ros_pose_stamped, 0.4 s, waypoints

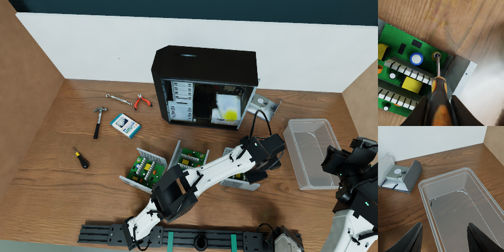R 274 -408 286, 85 -23 -47, -28 -96 -5, 39. L 231 -176 136, 1 -27 -96, -94 -34 8, 19. Camera 6 48 870, 50 3 -87, 6 -100 0
right_pose: {position: {x: 0.2738, y: -0.4084, z: 0.2861}, orientation: {x: 0.846, y: -0.136, z: 0.513, w: 0.052}}
right_gripper: {position: 0.0385}
left_pose: {position: {x: 0.2309, y: -0.1765, z: 0.1361}, orientation: {x: 0.815, y: -0.563, z: 0.084, w: 0.109}}
left_gripper: {position: 0.0194}

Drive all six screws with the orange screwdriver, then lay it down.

right_pose: {position: {x: 0.2738, y: -0.4084, z: 0.2861}, orientation: {x: 0.846, y: -0.135, z: 0.513, w: 0.051}}
right_gripper: {position: 0.0393}
left_pose: {position: {x: 0.2276, y: -0.1608, z: 0.1181}, orientation: {x: 0.464, y: -0.879, z: 0.102, w: 0.047}}
left_gripper: {position: 0.0000}
